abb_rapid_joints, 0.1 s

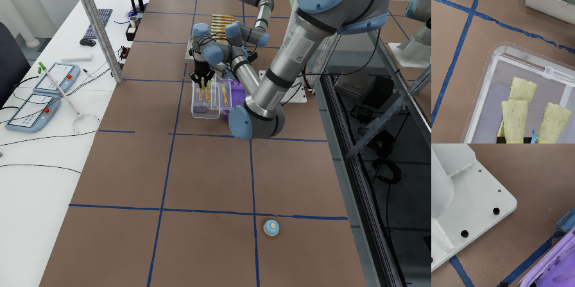R joints 18 -49 89 -72 123 -58, 215 41 58, -33 28 -90, 64 77 0, 22. L joints -36 -129 -97 -85 -114 7, 462 146 121, 0 0 -100, -94 -34 0, 21. Camera 380 1118 1009, 0 -56 -83, -100 -3 2
T_ROB_R: MoveAbsJ [17.8,-49.2,88.8,-72.5,122.7,-58.0], vmax, fine, tool0;
T_ROB_R: g_MoveTo 22.2;
T_ROB_L: MoveAbsJ [-36.4,-128.6,-97.0,-85.0,-113.5,6.6], vmax, fine, tool0;
T_ROB_L: g_MoveTo 20.6;

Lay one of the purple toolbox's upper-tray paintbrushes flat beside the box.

T_ROB_R: g_MoveTo 0.0;
T_ROB_L: MoveAbsJ [-37.4,-128.9,-100.0,-81.3,-114.2,7.5], vmax, fine, tool0;
T_ROB_L: g_MoveTo 0.0;
